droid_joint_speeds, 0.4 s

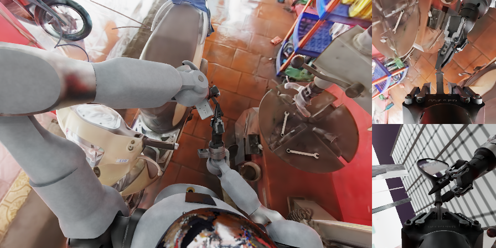R joints -68 70 -15 91 -63 -24 61, 461 -58 270, 72 13 68, -63 -28 72, 9. L joints 105 75 -69 -112 -37 8 25, 485 -35 290, 42 -33 -85, -37 79 -49, 37. Camera 95 34 962, 36 4 -93, 12 -99 0

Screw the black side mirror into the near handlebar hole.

[0.00, 0.00, 0.00, 0.00, 0.00, 0.00, 0.00, 1.00, 0.08, -0.02, -0.05, 0.03, 0.05, 0.04, 0.04, 1.00]
